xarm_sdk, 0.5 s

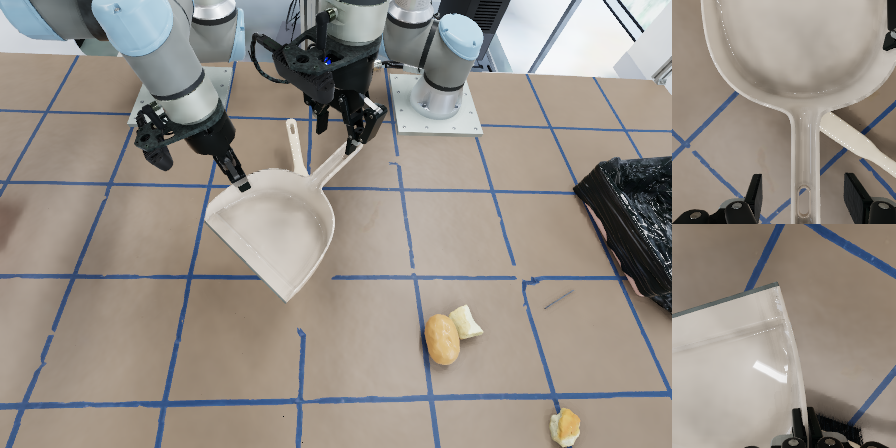R 442 -118 187, 5 22 -97, -86 -48 -16, 5. L 430 49 300, 5 -4 -100, -69 -73 0, 60. Camera 818 18 705, -49 6 -87, 2 100 6
right.set_servo_cartesian([441.9, -118.2, 186.7, -170.9, 9.5, -59.1])
right.set_gripper_position(50)
left.set_servo_cartesian([429.7, 48.8, 300.1, -179.9, -3.6, -43.5])
left.set_gripper_position(582)

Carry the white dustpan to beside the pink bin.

right.set_servo_cartesian([443.3, -119.5, 187.1, -170.9, 9.4, -59.1])
right.set_gripper_position(0)
left.set_servo_cartesian([427.2, 45.1, 291.8, -179.9, -4.0, -44.3])
left.set_gripper_position(579)
